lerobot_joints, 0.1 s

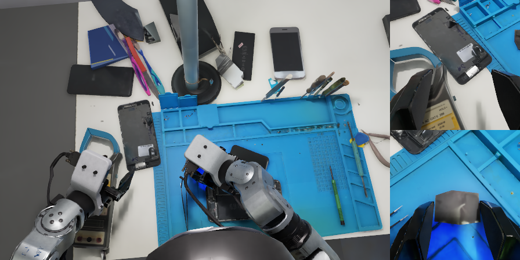R joints -30 -8 30 -18 -12 68 35, 260 14 14, 40 54 -74, 80 -60 -1, 43. L joints 5 54 13 -41 -52 54 -9, 244 167 79, 66 -40 -64, -51 -86 1, 56. Camera 118 26 711, 29 -2 -96, -6 -100 0
{"right_j1.pos": -29.7, "right_j2.pos": -7.8, "right_j3.pos": 29.7, "right_j4.pos": -18.5, "right_j5.pos": -11.9, "right_j6.pos": 68.0, "right_j7.pos": 35.1, "right_grip.pos": 53, "left_j1.pos": 4.6, "left_j2.pos": 54.1, "left_j3.pos": 12.9, "left_j4.pos": -41.4, "left_j5.pos": -51.6, "left_j6.pos": 53.8, "left_j7.pos": -8.6, "left_grip.pos": 68}

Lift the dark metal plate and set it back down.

{"right_j1.pos": -29.7, "right_j2.pos": -7.8, "right_j3.pos": 29.7, "right_j4.pos": -18.5, "right_j5.pos": -12.0, "right_j6.pos": 68.0, "right_j7.pos": 35.1, "right_grip.pos": 43, "left_j1.pos": 4.6, "left_j2.pos": 54.1, "left_j3.pos": 12.9, "left_j4.pos": -41.4, "left_j5.pos": -51.6, "left_j6.pos": 53.8, "left_j7.pos": -8.6, "left_grip.pos": 68}
